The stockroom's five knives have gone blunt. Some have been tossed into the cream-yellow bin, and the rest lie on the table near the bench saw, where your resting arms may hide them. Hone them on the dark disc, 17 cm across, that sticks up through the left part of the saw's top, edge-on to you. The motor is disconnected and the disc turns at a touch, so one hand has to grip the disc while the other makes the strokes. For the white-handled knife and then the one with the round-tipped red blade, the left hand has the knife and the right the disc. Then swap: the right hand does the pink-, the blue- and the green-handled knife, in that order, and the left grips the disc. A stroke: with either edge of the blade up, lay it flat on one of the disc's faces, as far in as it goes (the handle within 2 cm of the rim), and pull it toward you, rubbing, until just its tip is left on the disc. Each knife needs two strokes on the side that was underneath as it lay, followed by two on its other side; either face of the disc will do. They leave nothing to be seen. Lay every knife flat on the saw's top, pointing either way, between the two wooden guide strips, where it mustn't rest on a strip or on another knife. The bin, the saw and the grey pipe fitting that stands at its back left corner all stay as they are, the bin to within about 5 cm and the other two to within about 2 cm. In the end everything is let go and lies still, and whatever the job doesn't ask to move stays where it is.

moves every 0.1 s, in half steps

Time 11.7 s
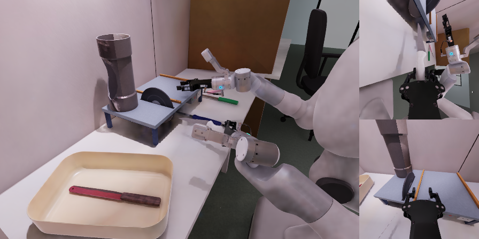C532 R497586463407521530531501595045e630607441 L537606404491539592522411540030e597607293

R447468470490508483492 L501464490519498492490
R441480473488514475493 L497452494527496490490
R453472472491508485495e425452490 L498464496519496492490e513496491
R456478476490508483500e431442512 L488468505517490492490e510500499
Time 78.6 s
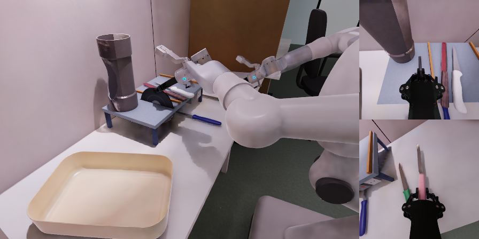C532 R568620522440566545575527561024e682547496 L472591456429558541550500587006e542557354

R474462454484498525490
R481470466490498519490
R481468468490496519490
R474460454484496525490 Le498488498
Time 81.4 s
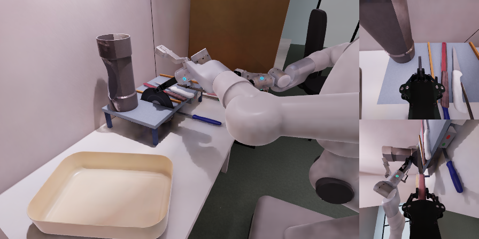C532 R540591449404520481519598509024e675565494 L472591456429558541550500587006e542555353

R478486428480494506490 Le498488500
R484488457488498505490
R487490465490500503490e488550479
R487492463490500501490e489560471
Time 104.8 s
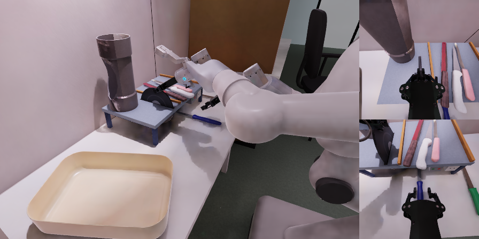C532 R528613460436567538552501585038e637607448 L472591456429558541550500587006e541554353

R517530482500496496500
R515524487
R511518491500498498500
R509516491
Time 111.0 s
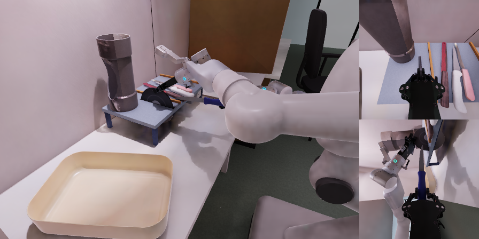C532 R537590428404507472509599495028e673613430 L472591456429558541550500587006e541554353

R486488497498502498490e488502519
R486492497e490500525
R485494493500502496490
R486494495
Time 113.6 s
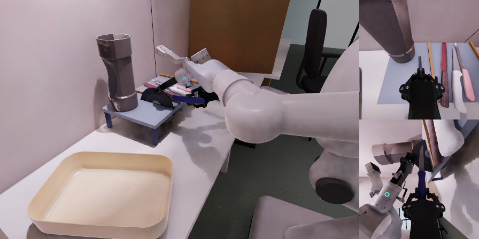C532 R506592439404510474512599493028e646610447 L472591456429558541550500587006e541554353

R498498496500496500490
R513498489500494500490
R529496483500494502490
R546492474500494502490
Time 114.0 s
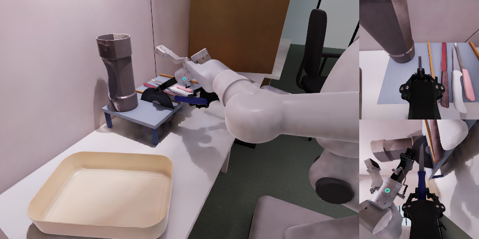C532 R510591436405509471512599493028e648610447 L472591456429558541550500587006e541554353

R556492469498494500490
R561492467498494500490
R563494466500494500490
R561494469500494500490
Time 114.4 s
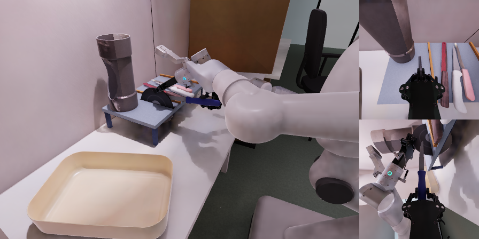C532 R521589429406509466512599493028e657612446 L472591456429558541550500587006e541554353

R560492469500494500490
R552494473500494500490
R544496478498494500490
R518500498
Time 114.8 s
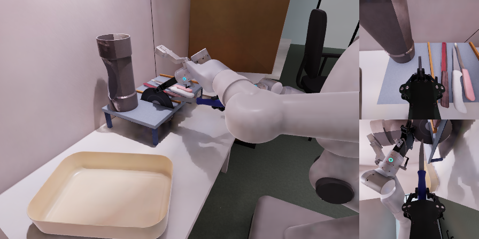C532 R530588424408508462512599493028e664612446 L472591456429558541550500587006e541554353

R497504514
R467506531
R445506539
R451502532
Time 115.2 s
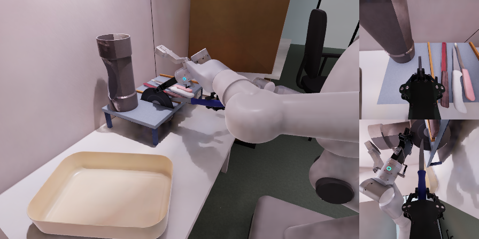C532 R524590429408509462513599493028e659611448 L472591456429558541550500587006e541554353

R450500530
R443504535
R452502528
R452500528
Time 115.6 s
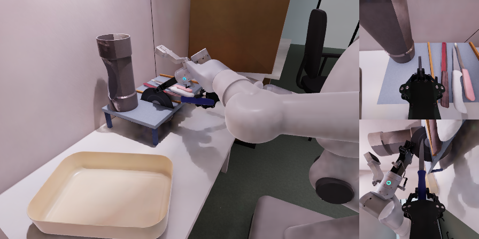C532 R514592435408509462512599493028e650610451 L472591456429558541550500587006e541554353

R442504531
R450502528
R475498510
R492498497500498502490
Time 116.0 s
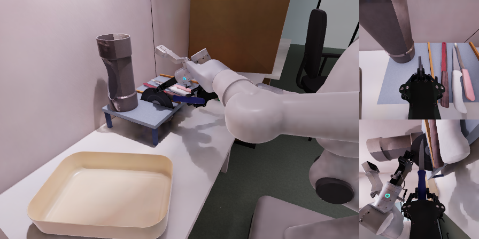C532 R506592439408508462512599493028e643608452 L472591456429558541550500587006e541554353

R497498492500496502490
R497498494
R513494489500496500490
R528492481500492500490
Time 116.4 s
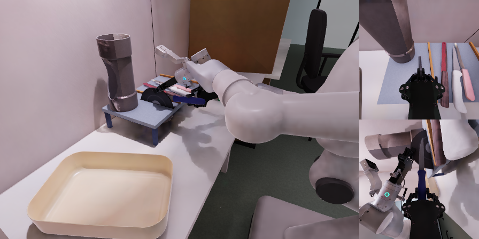C532 R508592437409508459512599493028e644608452 L472591456429558541550500587006e541554353

R546492472500492502490
R556492469500494502490
R561494467498494500490
R561494469498494500490
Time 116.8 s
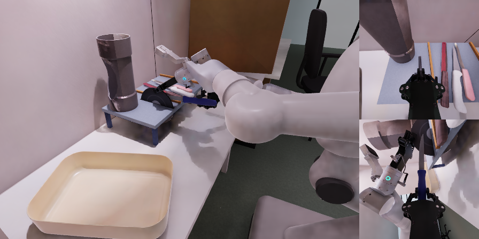C532 R518590430411507455511599493028e652610452 L472591456429558541550500587006e541554353

R561494469500494500490
R560494469500494500490
R552494473500494500490
R544496478500494500490
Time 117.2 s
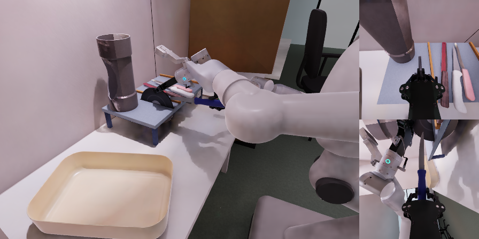C532 R529588424413507451512599493028e661610450 L472591456429558541550500587006e541554353

R546494480e538506479
R547494482500502500490e542506472
R541494484
R535496489
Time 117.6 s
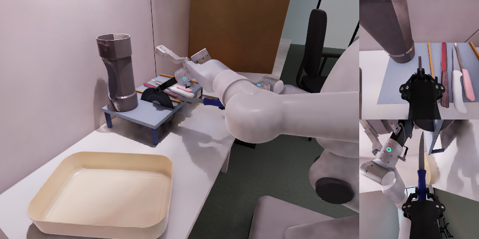C532 R537587421413507451512599493028e668611447 L472591456429558541550500587006e541554353

R522498496
R503500492
R495500488
R493498485
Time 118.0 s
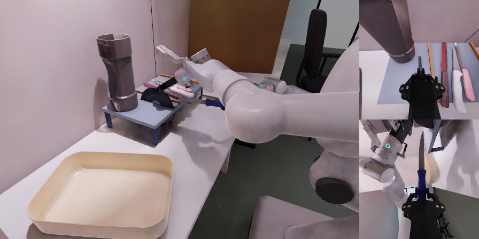C532 R538587419413507451512599493028e669611446 L472591456429558541550500587006e541554353

R493498487
R493498487e488506483
R493498487e488506483
R493498489
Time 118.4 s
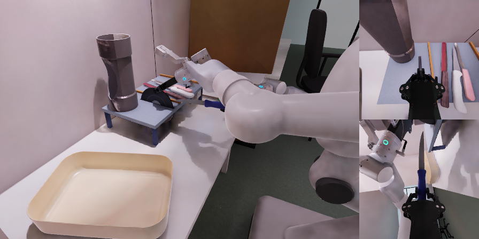C532 R536587416413507451512599493028e668612443 L472591456429558541550500587006e541554353

R495500494
hold
hold
hold
R473506514
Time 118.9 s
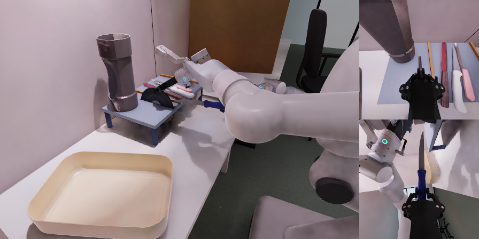C532 R535587416413507451512599493028e666612443 L472591456429558541550500587006e541554353

R448510531
R448504531
R446500531
R441502535
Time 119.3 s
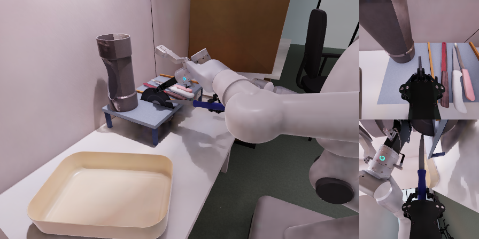C532 R525590422413507451512599493028e657612446 L472591456429558541550500587006e541554353

R448502531
R448502531
R441504533
R448502531
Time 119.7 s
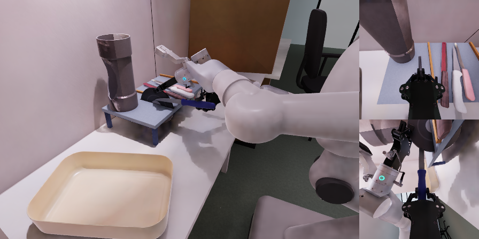C532 R514591428413507451512599493028e647609449 L472591456429558541550500587006e541554353

R448502531
R441506533
R448502529
R475496516500502500490
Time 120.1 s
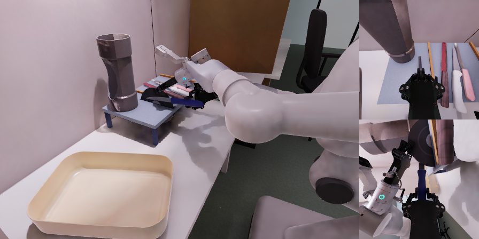C532 R504592434413507451512599493028e638607452 L472591456429558541550500587006e541554353

R495496508500504500490
R503498506500506500490
R505498506500506500490
R520496496500508500490
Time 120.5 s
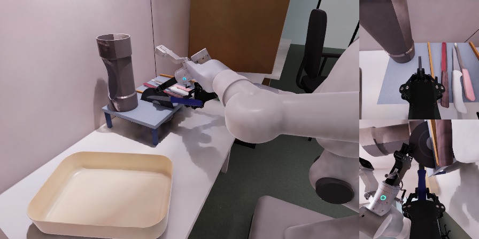C532 R505592435411508455512599493028e640607451 L472591456429558541550500587006e541554353

R533494487502512500490
R548494474502510500490e555518487
R555494467500506500490e559516489
R561496465500504498490
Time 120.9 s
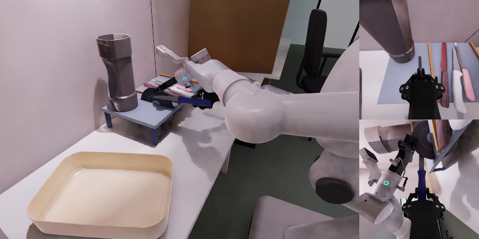C532 R513590430408508461512599493028e649610448 L472591456429558541550500587006e541554353

R563496464500504498490
R563494464500506500490
R561494467
R554496469500504498490
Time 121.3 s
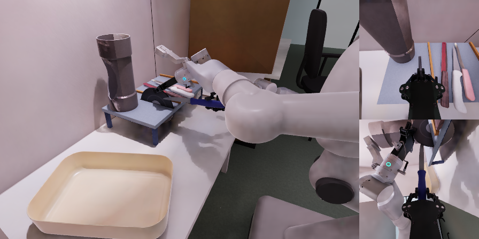C532 R525588424407509464512599493028e660612443 L472591456429558541550500587006e541554353

R546498476502506498490
R515500487
R490504495
R459506516
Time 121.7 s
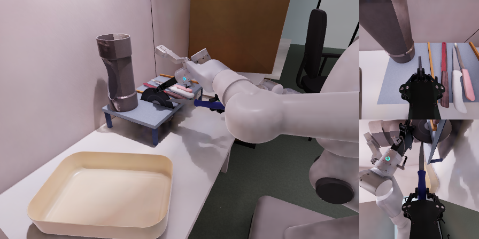C532 R526589422406510466513599493028e662613442 L472591456429558541550500587006e541554353

R442506529
R450502528
R450500530
R443504535
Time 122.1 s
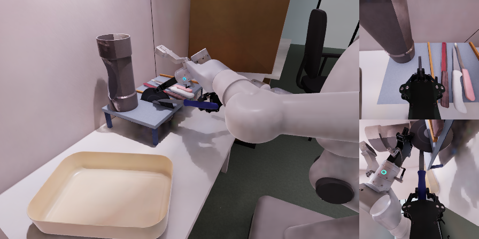C532 R516591427406510466513599493028e653612444 L472591456429558541550500587006e541554353

R453500532
R452500530
R443504533
R450502530e458482528
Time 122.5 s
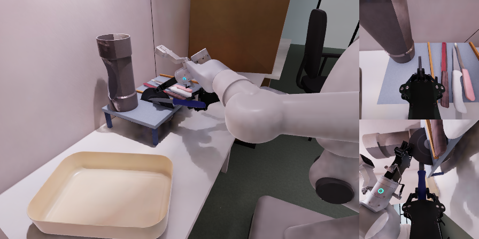C532 R505593433406510466513599493028e644610447 L472591456429558541550500587006e541554353

R477494518e484490521
R499498510502504502490
R503500508500506500490
R505500506
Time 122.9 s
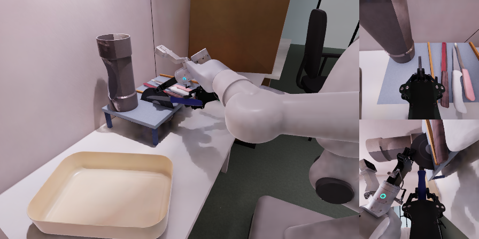C532 R504592435406510469512599493028e643609449 L472591456429558541550500587006e541554353

R520496494500508500490
R533494485502512500490
R550494470500508500490e549512490
R557494465500504500490e555510491
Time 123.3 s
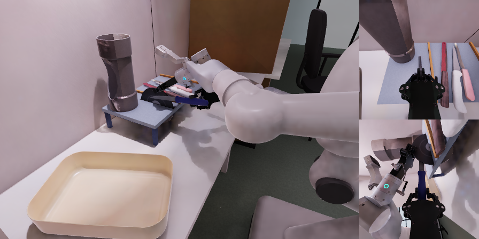C532 R511591432404510475512599493028e650611446 L472591456429558541550500587006e541554353

R561494465502504500490
R561494465500506498490
R563494464500506498490
R561494467
